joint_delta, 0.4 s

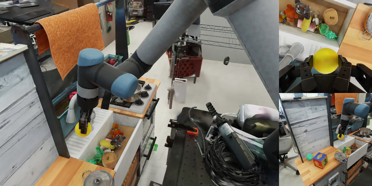R joints -188 -50 103 -154 -86 152, 672 54 137, 20 5 -98, -34 94 -2, 53. Camera 276 515 664, 30 -78 -56, -93 -36 0

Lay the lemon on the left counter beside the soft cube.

R636543519388444777460
